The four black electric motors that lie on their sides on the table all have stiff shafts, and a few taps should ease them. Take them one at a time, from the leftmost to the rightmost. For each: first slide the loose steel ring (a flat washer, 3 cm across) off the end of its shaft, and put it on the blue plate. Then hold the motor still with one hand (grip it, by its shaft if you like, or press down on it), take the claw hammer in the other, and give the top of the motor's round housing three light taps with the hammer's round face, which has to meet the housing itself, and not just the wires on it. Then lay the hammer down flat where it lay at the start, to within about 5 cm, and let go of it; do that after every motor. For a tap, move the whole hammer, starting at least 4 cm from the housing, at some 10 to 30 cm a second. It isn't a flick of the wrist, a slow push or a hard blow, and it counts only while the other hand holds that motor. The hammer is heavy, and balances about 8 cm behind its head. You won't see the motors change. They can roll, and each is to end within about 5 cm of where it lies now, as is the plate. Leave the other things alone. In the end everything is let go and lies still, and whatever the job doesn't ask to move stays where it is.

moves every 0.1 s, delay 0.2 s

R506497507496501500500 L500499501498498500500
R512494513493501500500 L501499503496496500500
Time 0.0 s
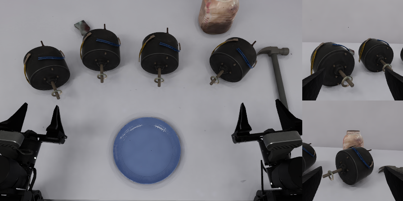C565 R567639313489494599599498511088 L428641312512499599599494488088

R525488528486502500500 L501497506492490500500
R535485540480503501500 L500496509489486499500
R543495549475503500494 L498499511485480499500
R546508552472503500494 L498504513482476499500
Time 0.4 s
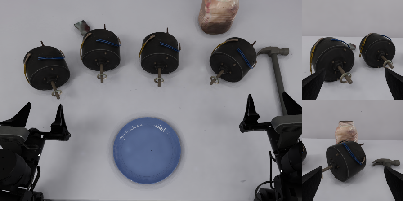C565 R575638321494511599600500506088 L430642313507509599600494493088

R545529549471503500483 L499514513481474499484
R543540545473503500486 L498522513481474498484
R538549539476503499481 L499526510483477498480
R535551535478503499488 L499526508485480498488
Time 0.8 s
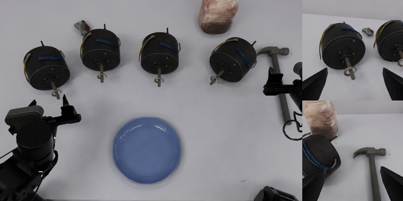C565 R591643341499546589600502500074 L431645318481533593598497521077

R525539524484502499489 L499520505490486498489
R517526516490502499495 L499514503494490498495
R508511508496501499500 L498505501498494499500
R504505503 L498501500500497500500
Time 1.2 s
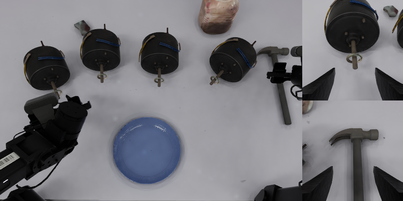C565 R602659353503567574600501496057 L431655321463549579591501541059

R501501501 L498498500
R501500502 L499498500
R501500502 L499498500
L498498500
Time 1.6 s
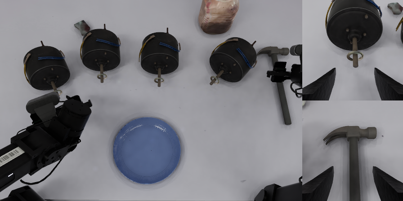C565 R603661354504569573600500495056 L431656321462551577590501544058

hold
hold
hold
L497504507
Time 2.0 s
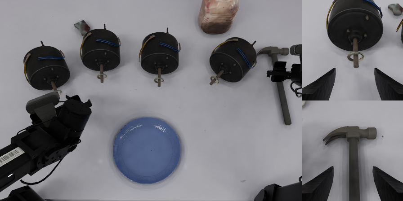C565 R603661354504569573600500495056 L431656321461550577590501545058

L494508513
L493513521500500500492
L493515526500501499492
L494513525500501499492
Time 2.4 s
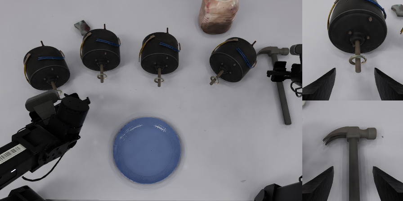C565 R603661355504569573600500495056 L429657324459550576589502546056

L496511521501502499495
L499506513501502499466
L502502506501502499468
L503501502500501499481
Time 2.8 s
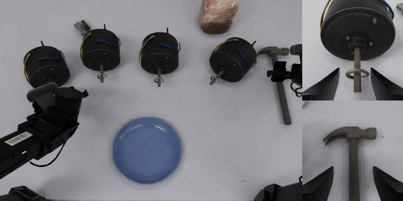C565 R603661355504569573600500495056 L425662332459550576588501547041

L502501501499501500485
L504498495499501500485
L506496490500501500485
L511496479
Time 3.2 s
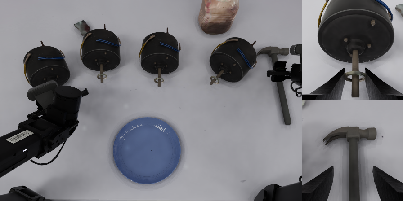C565 R603661355504569573600500495056 L426662333459550576589501546031

L513499470
L522497468494499497490
L529494470488498495490
L543488468481498491490
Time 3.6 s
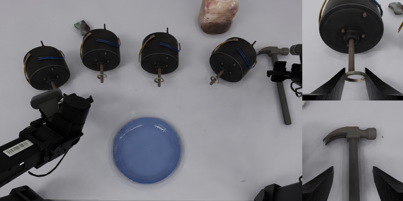C565 R603661355504569573600500495056 L430660327461549578590501544031

L551488464475498489490
L557495461471498488490
L558502460469497488490
L558513460469497488490
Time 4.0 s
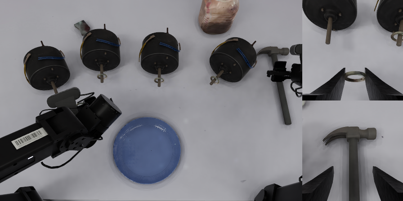C565 R603661355504568573600500495056 L448654317468567567590499543031

L558519461470498488490
L554525464473498489490
L550526467476499490490
L535527475484499494490
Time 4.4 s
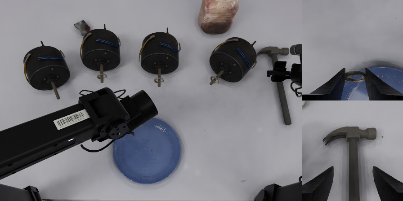C565 R603661355504568573600500495056 L475658304484592534589499545031

L523527483490499497490
L513524490496499499490
L509522492
L504513495
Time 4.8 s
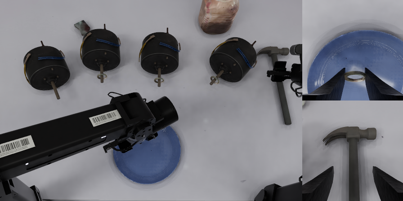C565 R603661355504568573600500495056 L488667296492598517589500546031

L501507497
L499503499
L498502499
L498502498
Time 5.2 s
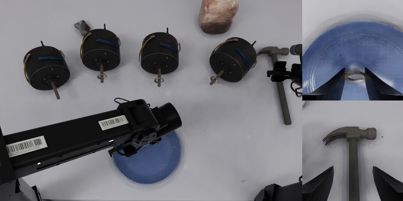C565 R603661355504568573600500495056 L490671295493598517589499546031

L498502498
L498502498
L498501499
hold
hold
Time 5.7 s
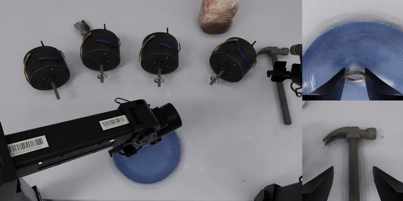C565 R603661355504568573600500495056 L490671295492598517589499546031

hold
hold
L500500500499500500514
L500499500500500500513
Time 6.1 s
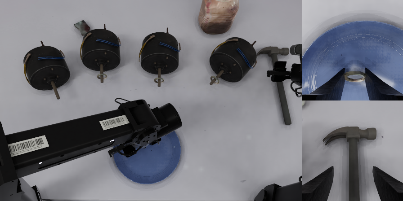C565 R603661355504568573600500495056 L490671295491598516589500546031

L500491500500500500510
L500483501
L490476505503500496500
L479473508505500493500
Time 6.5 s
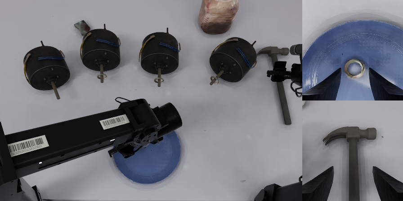C565 R603661355504568573600500495056 L490670295491598515589501546043

L461480518510499486500
L450489525514499480500
L444491530517499476500
L447489532518501474500
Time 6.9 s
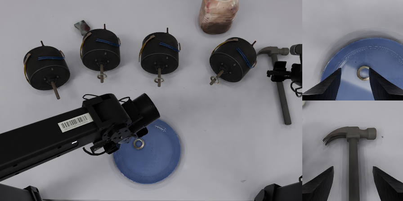C565 R603661355504568573600500495056 L478663298502597523586487549043

L446488532519501474500
L446488532520502474500
L446487531521503475500
L446485531522504475500
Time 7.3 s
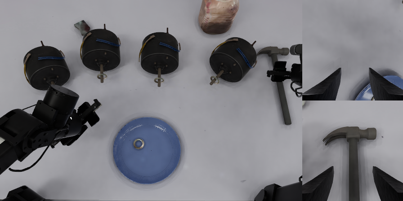C565 R603661355504568573600500495056 L457661306525588540576456549043

L450484529522505477500
L453484527522505479500
L468486520518505486500
L479487514514504491500
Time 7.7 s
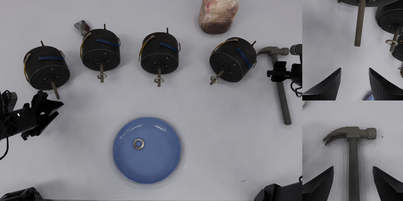C565 R603661355504568573600500495056 L431658318550563560551423538043

L491489508510503497500
L497492504507502499500
L501493503505502501500
L501494503504502501500
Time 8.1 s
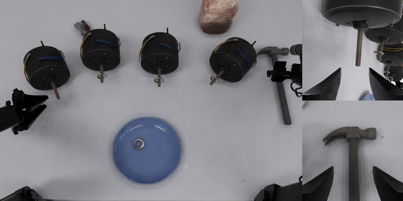C565 R603661355504568573600500495056 L423656321557550565542414529043

L500495503504502501500
L500495502504501501500
L500496502503501500500
L500497501
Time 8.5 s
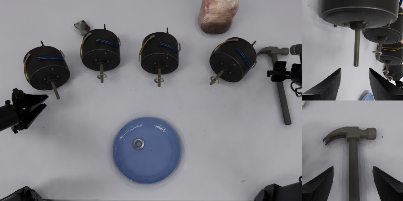C565 R603661355504568573600500495056 L423656322558549566543414527043

hold
hold
hold
hold
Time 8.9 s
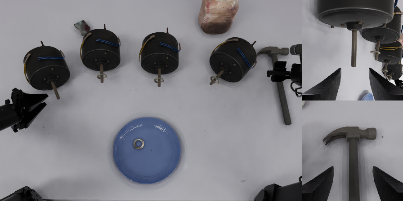C565 R603661355504568573600500495056 L424655322558547566543413524043

R500507502500500500494 L504503504500500500493
R501514505500499500494 L507506509500501500493
R501522507500499500487 L511511514500501500490
R500526508500499500490 L512514518499500501494
R500524508500499500489 L511513517499499501493
R500520508500499499494 L508511515
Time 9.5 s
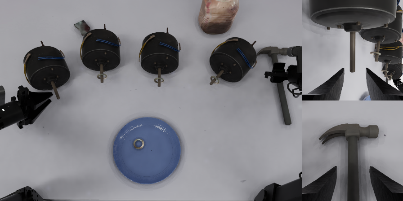C565 R604667357503569573600500496044 L427657325560547565543413523033

R500511505500499499467 L504507508500499500470
R499504501500500499470 L500503503500499500472
R499501499500500500482 L499502501499499500485
R500501499500500500487 L500500501499499500493
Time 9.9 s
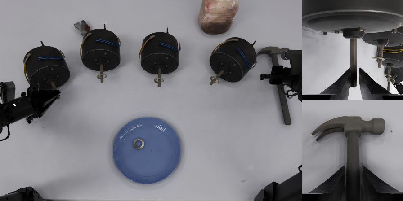C565 R604673359502569573600500497022 L430660330560547565544413523011

R501491500500500500487 L500500500499499500492
R502482500500500500487 L500500501499499500492
R505457501
R508433506
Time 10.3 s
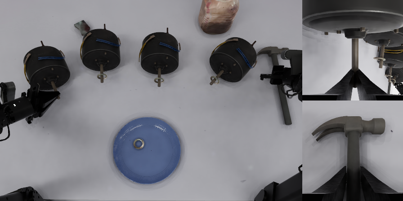C565 R604673359502570572600500497020 L430661330560547565544413523008

R500413510505499501490
R488406511506497502490
R464418504503495509490
R446431498500494514490
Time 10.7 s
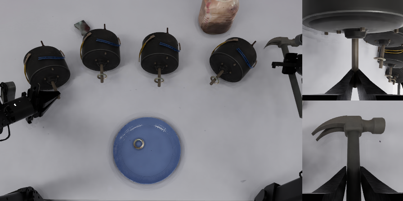C565 R605654358501573568600502496020 L430661330559548565544413523008

R435438495499493518490
R435437494500493518490
R434439494501494518490
R431443494501494519490
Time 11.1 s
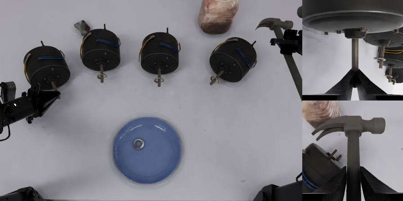C565 R590635357488577563599514501020 L430661330559548565544413523008

R425453492499493521490
R422459492498492523490
R420471492498492524490
R419477492498493524490
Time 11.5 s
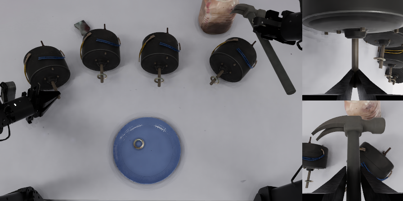C565 R562617353466575556593537507020 L430660330559548565544413523008

R418481492498493525490
R418482493499492526490
R418483493500492526490
R417482492500492526490
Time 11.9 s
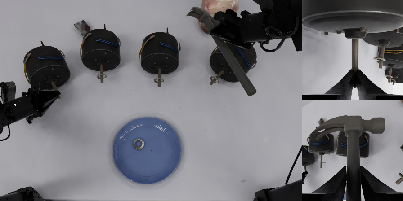C565 R533616348444570544580559507020 L430660330559548565544413523008

R416480492500492527490
R416480492500491528490
R417480493499491528490
R418479492499491528490
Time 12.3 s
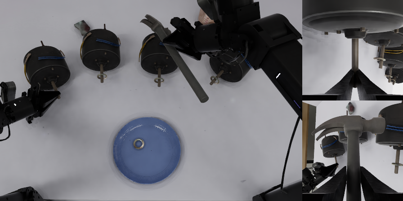C565 R504618343425557534562578505020 L430660330559548565544413523008

R418476491500491528490
R418474490500491529490
R419473489500491529490
R420473489500492529490
